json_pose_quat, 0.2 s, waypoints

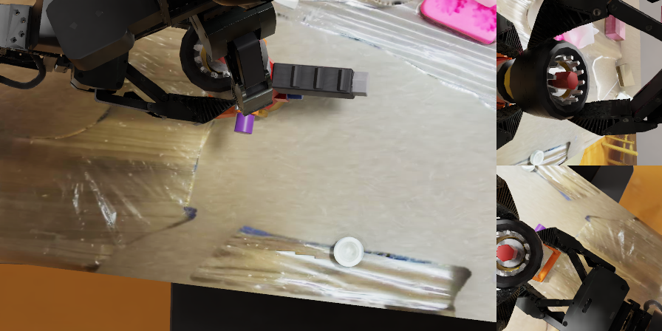R 308 7 160, -15 26 -96, 88 47 -1, 75. L 309 4 108, -6 -86 -51, -100 8 -1, 57. Camera 146 -210 901, 8 25 -96, 2 -97 -25
{"right": {"position": [0.308, 0.007, 0.160], "rotation": [0.130, -0.509, -0.847, -0.073], "gripper": 0.075}, "left": {"position": [0.309, 0.004, 0.108], "rotation": [0.360, 0.587, -0.640, 0.340], "gripper": 0.057}}

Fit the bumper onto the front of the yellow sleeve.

{"right": {"rotation": [0.130, -0.509, -0.848, -0.073], "gripper": 0.035}, "left": {"position": [0.307, 0.004, 0.107], "rotation": [0.361, 0.588, -0.640, 0.338], "gripper": 0.016}}
